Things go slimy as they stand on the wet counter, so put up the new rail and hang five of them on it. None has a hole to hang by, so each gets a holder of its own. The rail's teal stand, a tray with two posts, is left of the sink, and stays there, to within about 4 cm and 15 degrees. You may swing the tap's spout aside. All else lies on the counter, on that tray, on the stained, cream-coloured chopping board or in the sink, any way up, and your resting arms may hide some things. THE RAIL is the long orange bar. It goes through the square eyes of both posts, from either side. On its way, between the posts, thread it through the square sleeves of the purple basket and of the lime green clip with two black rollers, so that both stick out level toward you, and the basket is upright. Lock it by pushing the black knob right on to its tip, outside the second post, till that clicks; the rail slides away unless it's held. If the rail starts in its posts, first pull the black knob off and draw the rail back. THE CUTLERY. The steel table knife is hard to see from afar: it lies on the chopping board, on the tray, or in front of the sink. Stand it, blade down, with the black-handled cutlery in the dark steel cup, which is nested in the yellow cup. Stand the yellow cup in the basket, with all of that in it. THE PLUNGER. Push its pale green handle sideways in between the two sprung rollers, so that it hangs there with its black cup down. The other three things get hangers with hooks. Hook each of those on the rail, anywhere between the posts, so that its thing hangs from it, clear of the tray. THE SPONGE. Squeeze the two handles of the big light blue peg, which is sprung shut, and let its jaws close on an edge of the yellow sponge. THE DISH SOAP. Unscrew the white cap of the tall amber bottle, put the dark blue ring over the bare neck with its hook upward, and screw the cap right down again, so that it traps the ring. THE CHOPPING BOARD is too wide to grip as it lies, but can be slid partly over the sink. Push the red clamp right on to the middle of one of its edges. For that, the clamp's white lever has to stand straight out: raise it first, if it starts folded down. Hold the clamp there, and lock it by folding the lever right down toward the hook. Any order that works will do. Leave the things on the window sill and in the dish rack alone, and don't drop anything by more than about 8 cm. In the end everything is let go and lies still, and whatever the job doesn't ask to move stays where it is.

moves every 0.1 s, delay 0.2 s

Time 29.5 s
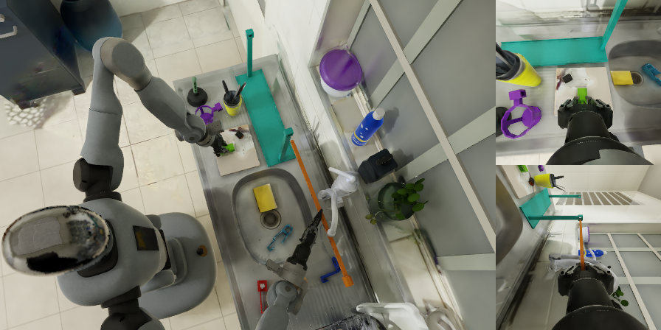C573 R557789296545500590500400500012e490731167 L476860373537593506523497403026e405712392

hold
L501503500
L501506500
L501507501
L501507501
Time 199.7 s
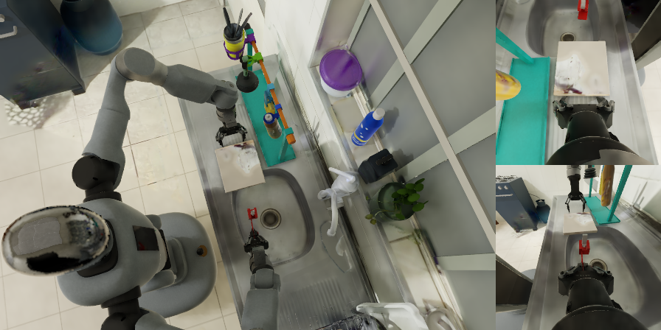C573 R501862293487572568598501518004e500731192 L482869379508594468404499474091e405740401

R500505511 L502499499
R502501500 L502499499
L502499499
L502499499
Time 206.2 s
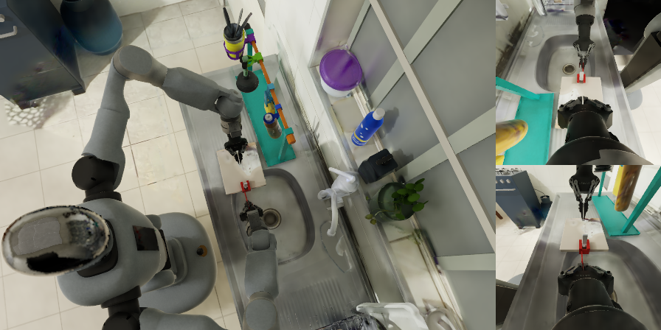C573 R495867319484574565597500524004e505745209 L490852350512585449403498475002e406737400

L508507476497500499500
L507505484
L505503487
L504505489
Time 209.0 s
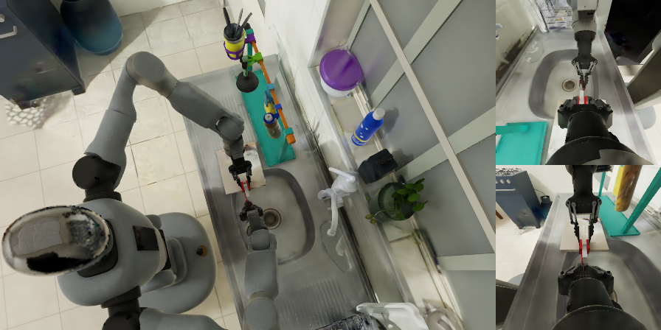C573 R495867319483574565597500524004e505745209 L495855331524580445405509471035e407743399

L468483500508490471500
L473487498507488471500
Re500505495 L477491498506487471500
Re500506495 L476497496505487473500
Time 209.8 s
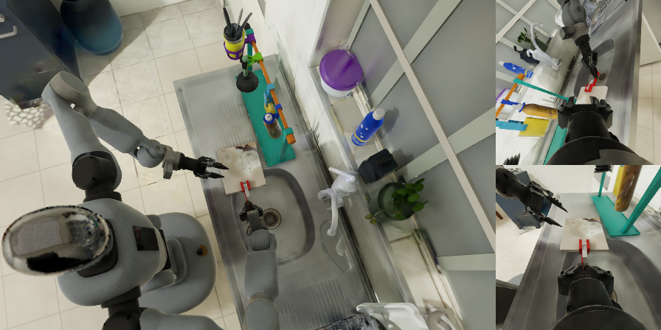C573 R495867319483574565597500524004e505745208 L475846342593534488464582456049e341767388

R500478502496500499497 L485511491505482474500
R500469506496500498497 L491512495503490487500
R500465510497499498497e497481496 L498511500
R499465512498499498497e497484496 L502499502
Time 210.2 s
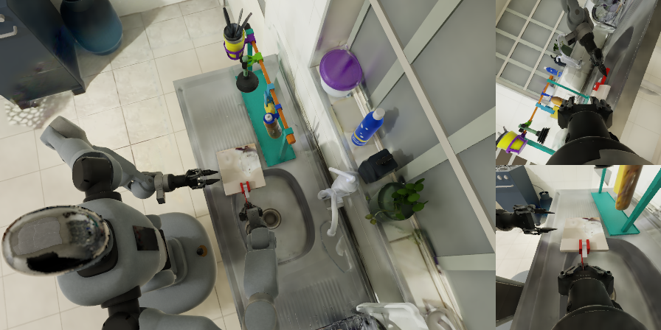C573 R495864318484578561597501524004e504742208 L468847339599497513508591459049e328795366

R500465513498500498497 L502498501
R500466514497500498497 L501498501
R499467515497499498497 L501498501
R499467516497499498497e496485506 L501498501
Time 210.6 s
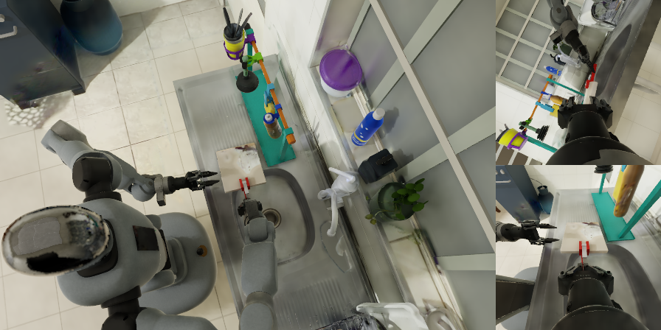C573 R494853320486582555597501524004e503734208 L467849339599497514509591460049e328797363

R498467516497499498497e495485507
R500477514
R502488509
R502495504
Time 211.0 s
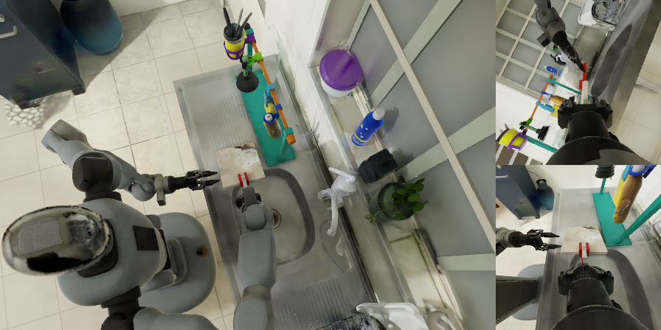C573 R493843324486586549597501525004e502728212 L468848339599496514509591460049e328797364

R502495504
R502495504
R502496504
R502497503
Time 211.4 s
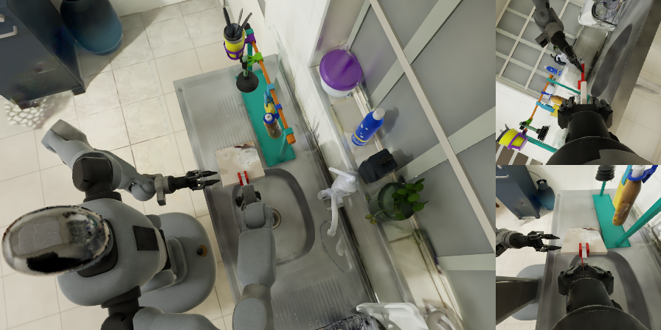C573 R493841324487586549597501525004e501727212 L468848339599496514509591460049e328797364

R501498502
R501499501
R500499501
hold
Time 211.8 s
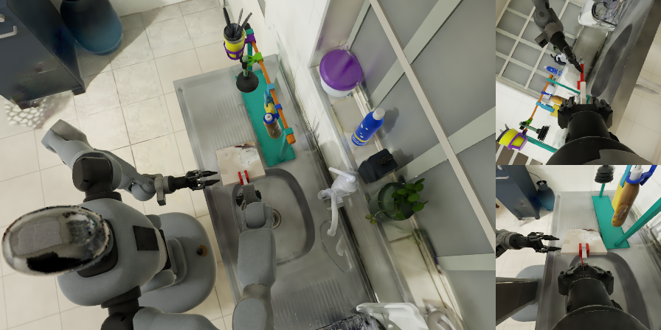C573 R494841325487586550597500525004e501727212 L468848339599496514509591460049e328798364

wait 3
L510500500
L520500500
L521500501
L517501500499500500500
L513502500
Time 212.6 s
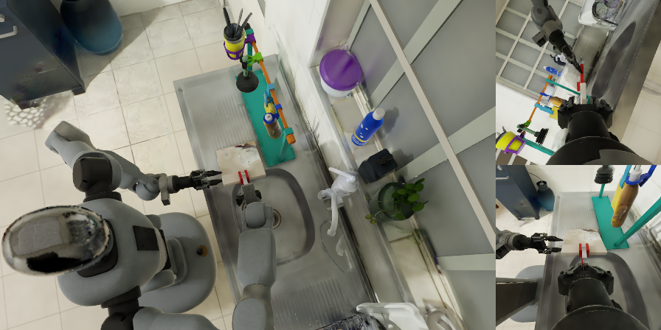C573 R494840325487586550597500525004e501726212 L473847340599496513509591460049e330800363

L507502500
L505502499
L506502499
L507502500
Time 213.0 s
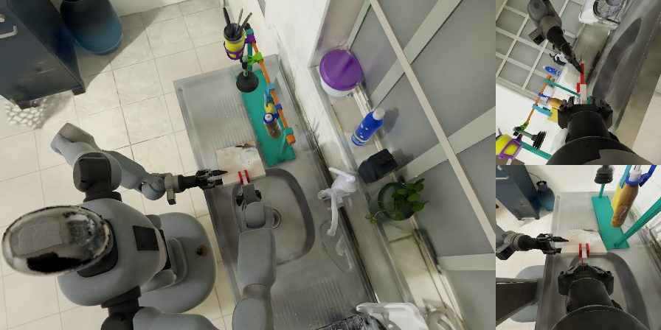C573 R494840325487586550597500525004e501726212 L478847340599496513510591459049e332803363

L507502500
L506502500500500500500
L506502500
L504503499
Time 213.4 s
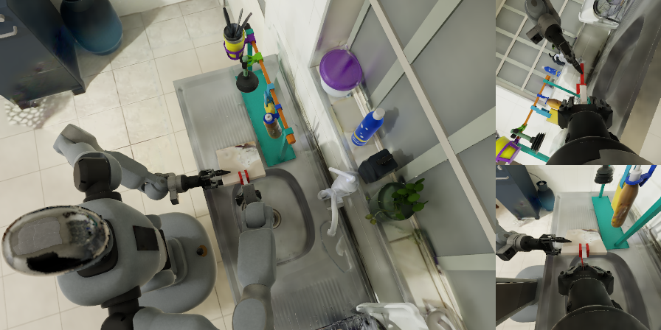C573 R494840325487586550597500525004e501726212 L481847340599495513510591459049e334805363

L501502499499500500460
L500503499500500500460
L500502499500500500463
L499501499500500500482
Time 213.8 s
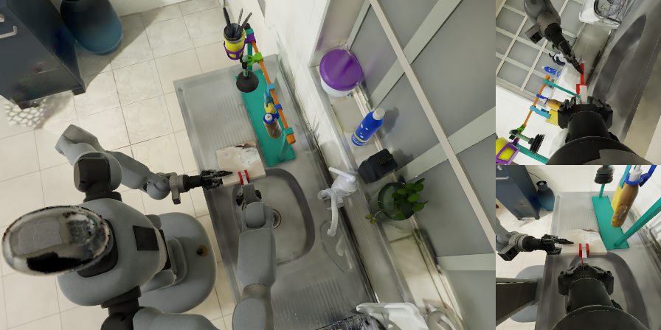C573 R494840325487585550597500525004e501726212 L483847340599495513510591459028e335806363

L500500499500500500484
L500500499500500500484
L500500499500500500484
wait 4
R501500500500500500525
R501500500500500500525
R500500499500500500519
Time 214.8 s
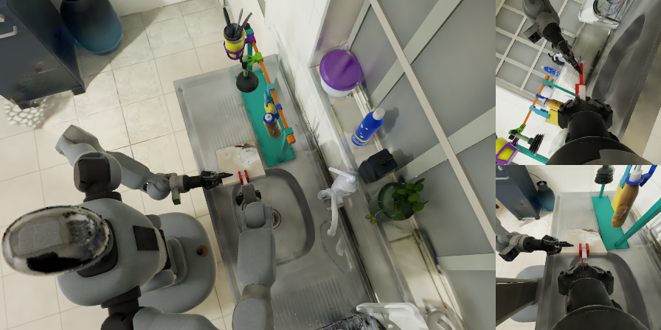C573 R494840325487586550597500525006e501726212 L483848340599495513509591459018e335807362

R500500499500500500505
R502487491
R504475484
R509468475500502500500 L498487509490500497490
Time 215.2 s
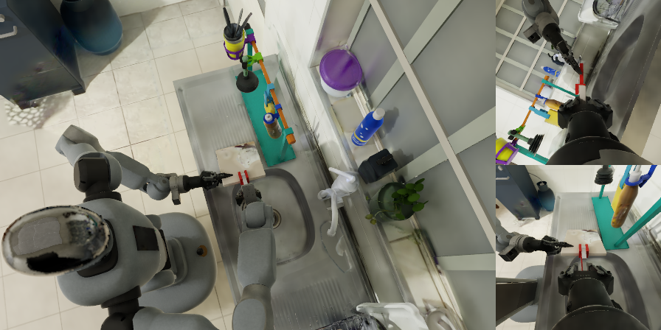C573 R494839325487585550597500525027e501725211 L483848339599496513509591459017e335806362

R510467469499503500500e484468471 L496475517481500494490
R516470459498504500500e480466467 L495472521479500494490
R520473452498505499500 L494471522478500494490
R522474450498507500500 L494471523478500494490
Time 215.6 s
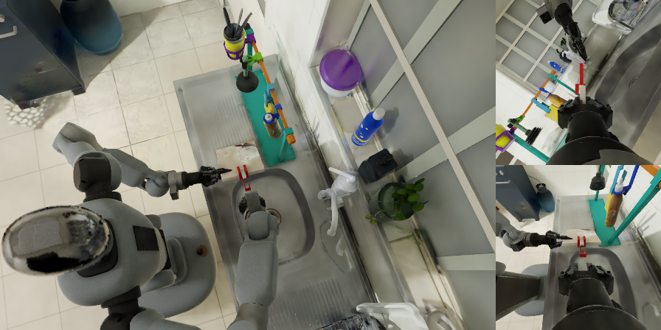C573 R498827314488586550598500522027e496716200 L482842344599493514514581443017e333803364

R520474450498507500500 L494470524479500494490
R522473451498507499500e469474466 L493467525479500494490
R521473450498506500500e467472472 L494463525479500493490
R523472450497506500500 L503460506479502489490
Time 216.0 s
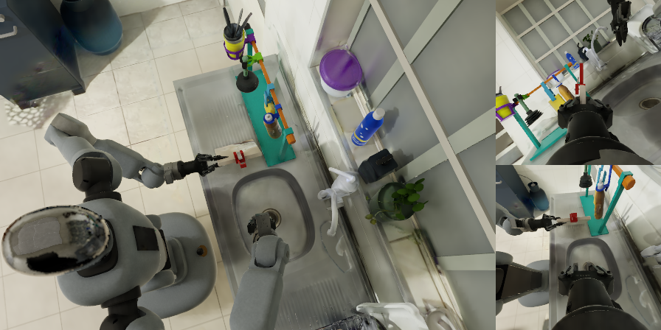C573 R507816294493587548599500513027e486707183 L479831355598491519521556419017e330794369

R524473450498507499500 L511458488479503484490
R524472451498507499500 L531467494480500487490e513537486
R522473451498507500500e468484480 L548478508481498491490e527549487
R524472452499508499500e468481487 L556480515487498494490
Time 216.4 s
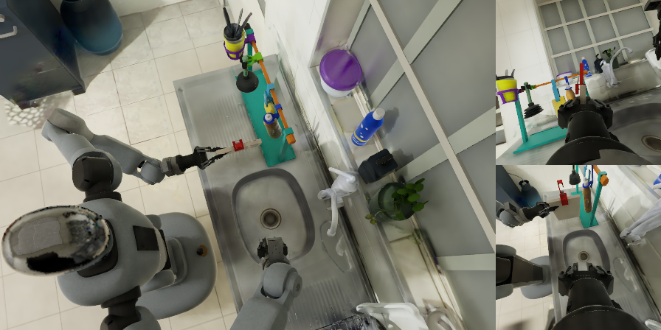C573 R516805273498589545600500505027e473699171 L481817358596482522526524406017e331793371

R525472450498508499500 L557486516493499498490
R515484471499504500500 L557487518494500499490
R506495492 L557487518493500499490
Re496490509 L533490510497499499490e528521494
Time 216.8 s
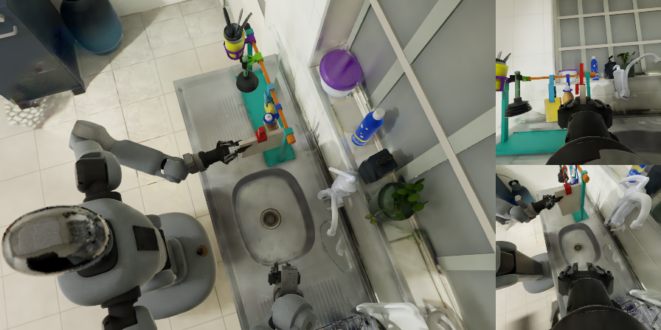C573 R524795254502590543600500495027e462694164 L504812364594483529530504405017e345810368

Re496490509 L509495502e507508494
R500500498
L500497500
L501496499
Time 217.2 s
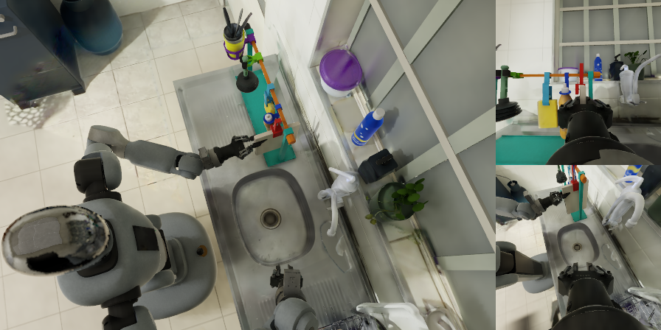C573 R525794253502590543600500495027e461693165 L515810368594484531531500405017e355817367

L501496499
L500497499
L500497500
L500498500
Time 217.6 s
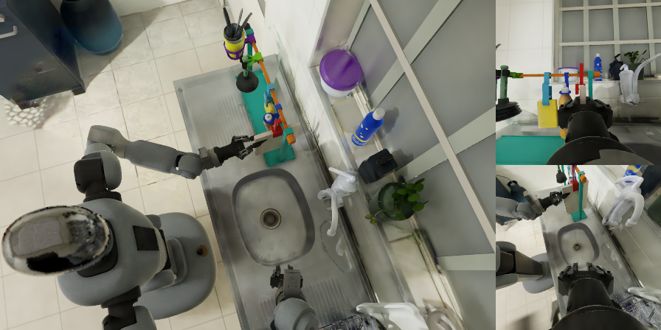C573 R525794253502590543600500495027e461693165 L515810368594484531531500405017e355817367

hold
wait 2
L503499501
L506500501
L506502502
